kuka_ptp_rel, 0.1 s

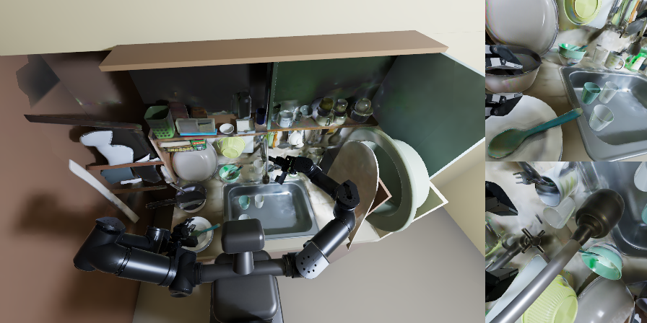R joints -102 -57 109 -84 29 -22 12, 639 -227 384, 68 50 -54, 3 72 70, 75. L joints 8 138 -46 -154 21 3 39, 293 275 292, 73 -39 -56, -62 -5 -78, 35. Camera -126 0 1343, 63 -3 -78, -7 -100 -1

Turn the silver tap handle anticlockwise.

END
